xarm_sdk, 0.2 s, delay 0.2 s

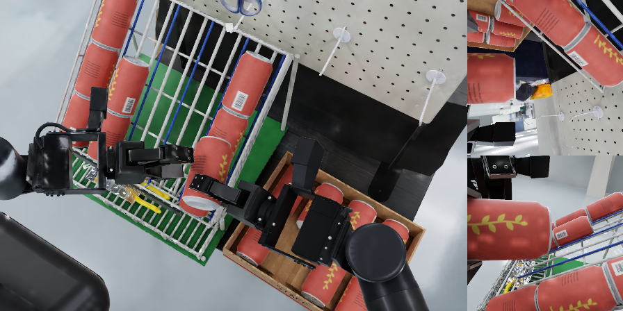R 366 8 325, 0 90 -43, 21 -42 -88, 63. L 388 59 332, 59 -76 -25, 3 -29 96, 87. Camera 140 -177 1111, 35 21 -91, 51 -86 0
right.set_servo_cartesian([366.1, 8.2, 325.2, -116.2, -10.8, 4.9])
right.set_gripper_position(503)
left.set_servo_cartesian([387.8, 58.5, 332.5, 104.9, -8.5, 35.6])
left.set_gripper_position(697)

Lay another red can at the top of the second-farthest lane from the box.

right.set_servo_cartesian([366.0, 8.1, 325.3, -116.1, -10.8, 4.9])
right.set_gripper_position(179)
left.set_servo_cartesian([411.1, 29.6, 325.4, 104.6, -8.6, 35.6])
left.set_gripper_position(698)
